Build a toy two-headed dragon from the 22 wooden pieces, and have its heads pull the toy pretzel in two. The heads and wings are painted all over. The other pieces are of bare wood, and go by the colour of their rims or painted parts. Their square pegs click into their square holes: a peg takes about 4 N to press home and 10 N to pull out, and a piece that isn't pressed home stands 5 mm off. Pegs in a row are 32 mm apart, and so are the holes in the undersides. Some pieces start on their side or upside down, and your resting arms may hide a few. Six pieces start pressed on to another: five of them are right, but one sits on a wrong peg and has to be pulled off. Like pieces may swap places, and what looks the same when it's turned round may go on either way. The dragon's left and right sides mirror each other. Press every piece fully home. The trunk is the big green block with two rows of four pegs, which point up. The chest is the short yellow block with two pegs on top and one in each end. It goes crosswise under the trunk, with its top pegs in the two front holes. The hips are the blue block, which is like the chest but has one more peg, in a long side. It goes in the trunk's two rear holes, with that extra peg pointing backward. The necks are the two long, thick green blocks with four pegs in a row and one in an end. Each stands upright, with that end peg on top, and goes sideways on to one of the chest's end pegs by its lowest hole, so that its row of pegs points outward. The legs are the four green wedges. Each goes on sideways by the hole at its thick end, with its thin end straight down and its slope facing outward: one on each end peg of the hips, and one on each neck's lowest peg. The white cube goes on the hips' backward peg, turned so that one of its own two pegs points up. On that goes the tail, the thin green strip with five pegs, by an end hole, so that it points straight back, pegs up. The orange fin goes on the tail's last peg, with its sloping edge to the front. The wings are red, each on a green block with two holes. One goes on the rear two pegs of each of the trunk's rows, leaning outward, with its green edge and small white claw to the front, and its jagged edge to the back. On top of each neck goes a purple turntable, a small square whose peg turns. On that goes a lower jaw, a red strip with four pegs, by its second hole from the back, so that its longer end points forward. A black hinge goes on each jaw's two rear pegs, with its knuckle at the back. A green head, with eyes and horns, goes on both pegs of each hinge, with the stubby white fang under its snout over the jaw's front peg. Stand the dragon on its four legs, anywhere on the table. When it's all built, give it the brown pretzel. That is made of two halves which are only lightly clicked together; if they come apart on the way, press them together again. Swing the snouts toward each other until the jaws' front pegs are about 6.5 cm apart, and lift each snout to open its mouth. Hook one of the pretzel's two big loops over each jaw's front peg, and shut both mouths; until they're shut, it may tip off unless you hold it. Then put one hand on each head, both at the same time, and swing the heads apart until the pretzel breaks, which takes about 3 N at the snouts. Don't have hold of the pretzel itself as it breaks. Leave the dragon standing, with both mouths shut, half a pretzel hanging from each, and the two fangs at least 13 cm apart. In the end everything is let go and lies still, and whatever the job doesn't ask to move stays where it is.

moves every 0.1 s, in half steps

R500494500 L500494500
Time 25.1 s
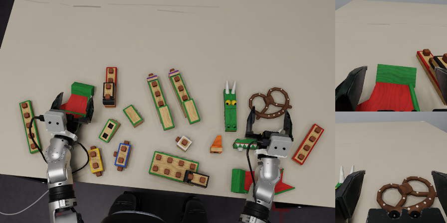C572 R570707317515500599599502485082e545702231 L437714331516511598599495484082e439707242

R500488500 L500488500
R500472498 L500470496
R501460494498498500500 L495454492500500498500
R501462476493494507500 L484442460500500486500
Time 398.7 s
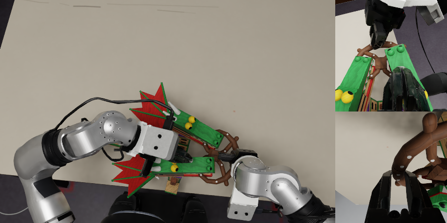C572 R539680282504591542401499511015e567641233 L513660274583551475467509406000e438653274

L501496494
L501496494
L500496496
hold
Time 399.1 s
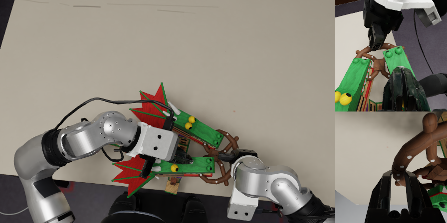C572 R539680282504591542401499511015e567641233 L513660274583550474466508406000e438653274

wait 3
L502506500
L506510499
L510518499
L514524499
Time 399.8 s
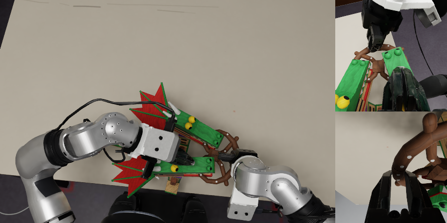C572 R539680282504591542401499511015e567641233 L514661273583549473465508407000e438654274

L516532498501500512500
L516532500502500522500
L511526505502498522500
L507524511501496524500
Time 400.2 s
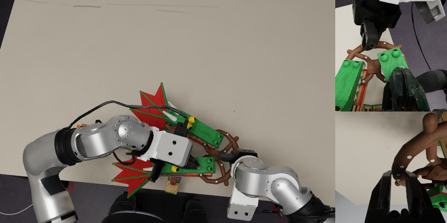C572 R539680282504591542401499511015e567641233 L517665272578556472463505407000e442653276

L505524510501496524500
L507522509503496524500
L503522510503496524500
L503522510503496524500
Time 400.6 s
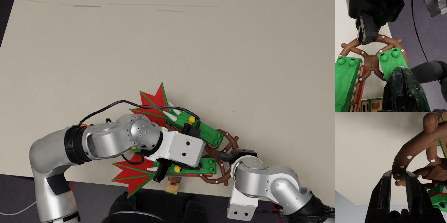C572 R539680282504591542401499511015e567641233 L518668272571565472462501407000e446650276

L503522510503496524500
L503518510502496518500
L501512510501496510500
L499506510502496504500
